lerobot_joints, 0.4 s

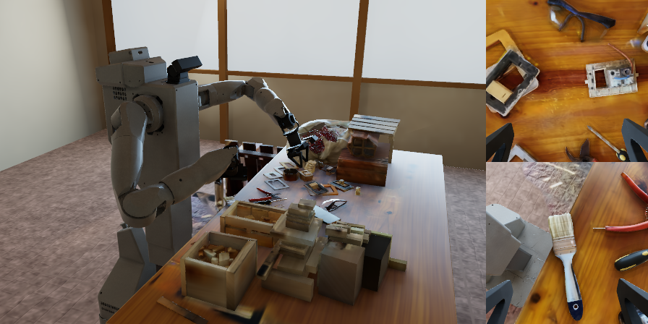R joints -44 -45 61 126 -12 -40 71, 329 30 153, -30 57 -77, 88 47 0, 89. L joints 95 70 -104 -117 139 33 -59, 569 289 190, 43 0 -90, 1 -100 0, 89. Torso joints -300. Base. Head 0 58. Camera 1136 -1506 871, -41 84 -34, 90 44 0
{"right_j1.pos": -44.3, "right_j2.pos": -44.6, "right_j3.pos": 61.4, "right_j4.pos": 125.9, "right_j5.pos": -12.0, "right_j6.pos": -39.5, "right_j7.pos": 70.7, "right_grip.pos": 99, "left_j1.pos": 94.9, "left_j2.pos": 70.0, "left_j3.pos": -103.6, "left_j4.pos": -116.5, "left_j5.pos": 139.4, "left_j6.pos": 32.8, "left_j7.pos": -59.3, "left_grip.pos": 99, "t1.pos": -299.9, "forward.pos": 0.0, "left.pos": 0.0, "turn_left.pos": 0.0, "pan.pos": 0.0, "tilt.pos": 58.2}

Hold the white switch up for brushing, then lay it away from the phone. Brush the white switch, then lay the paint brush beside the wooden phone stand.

{"right_j1.pos": -44.2, "right_j2.pos": -44.6, "right_j3.pos": 61.5, "right_j4.pos": 125.9, "right_j5.pos": -12.0, "right_j6.pos": -39.4, "right_j7.pos": 70.7, "right_grip.pos": 63, "left_j1.pos": 94.8, "left_j2.pos": 70.0, "left_j3.pos": -103.6, "left_j4.pos": -116.3, "left_j5.pos": 136.6, "left_j6.pos": 35.9, "left_j7.pos": -55.6, "left_grip.pos": 99, "t1.pos": -299.9, "forward.pos": -0.1, "left.pos": 0.0, "turn_left.pos": 0.0, "pan.pos": 0.0, "tilt.pos": 58.2}
